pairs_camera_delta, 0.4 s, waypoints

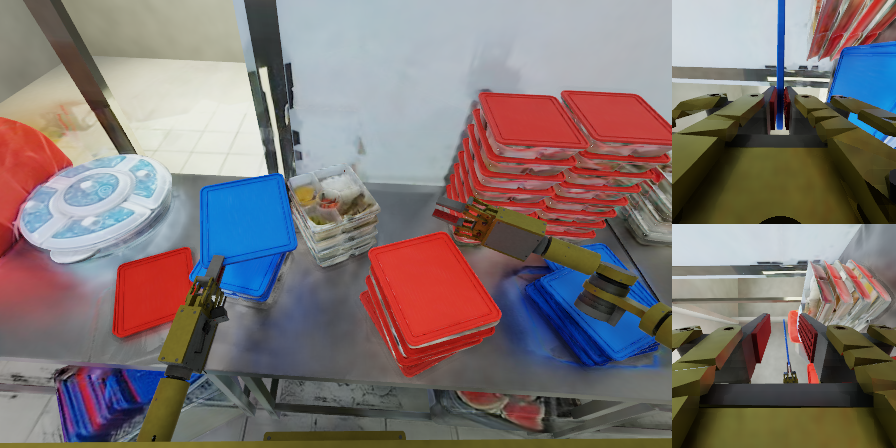R 242 -36 732, -87 -38 33, 0 66 75, 31. L -243 84 662, 11 -81 57, 1 58 82, 7. Base. Head 0 49. Camera 810, 0 -65 -76

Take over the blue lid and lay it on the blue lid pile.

R: position x=+0 y=+0 z=+0 rotation rx=+0.1 ry=+0.0 rz=+0.0 grip=+1 | L: position x=+135 y=-43 z=+13 rotation rx=-1.6 ry=+7.9 rz=+9.9 grip=-7 | base forward=+0 left=+0 turn_left=+0.0 | head pan=+0.0 tilt=-0.1
